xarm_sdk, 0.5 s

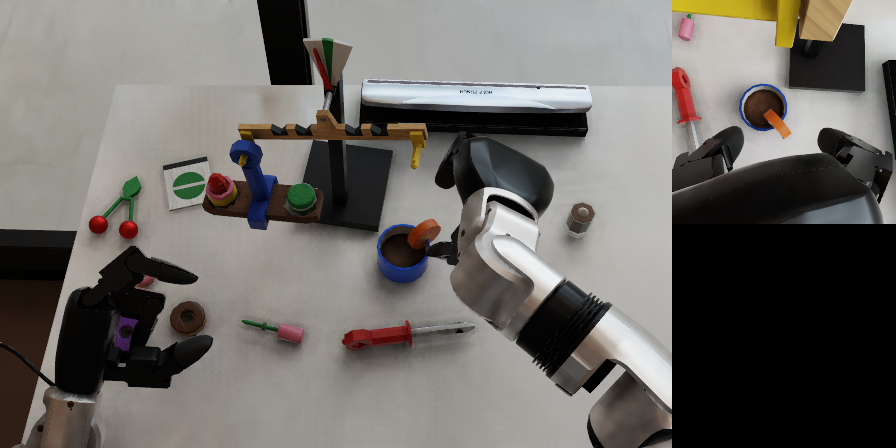R 373 -109 70, 15 44 -89, 98 -16 8, 64, tips -16 39 127, -18 113 125, -48 37 56. L 259 112 119, 5 -99 14, 76 13 64, 45, tips 26 58 123, 28 112 129, 51 42 48. Camera -3 -26 708, 50 2 -87, -2 -100 -4
right.set_servo_cartesian([373.3, -108.9, 70.0, 174.5, -27.2, 83.1])
right.set_gripper_position(570)
right.move_thumb(-16.2, 39.3, 127.3)
right.move_index(-18.2, 112.8, 124.8)
right.move_middle(-48.0, 36.6, 56.2)
left.set_servo_cartesian([259.0, 112.1, 118.7, 77.9, 49.0, -6.4])
left.set_gripper_position(400)
left.move_thumb(25.5, 58.0, 122.8)
left.move_index(28.0, 112.2, 128.7)
left.move_middle(50.8, 42.5, 47.6)

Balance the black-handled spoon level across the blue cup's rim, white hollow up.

right.set_servo_cartesian([382.0, -137.9, 66.6, 171.5, -15.4, 102.5])
right.set_gripper_position(623)
right.move_index(-18.1, 112.3, 124.8)
left.set_servo_cartesian([259.2, 112.3, 118.9, 77.9, 48.9, -6.4])
left.set_gripper_position(458)
left.move_thumb(25.4, 58.4, 122.8)
left.move_index(27.9, 112.0, 128.7)
left.move_middle(50.8, 42.5, 47.5)
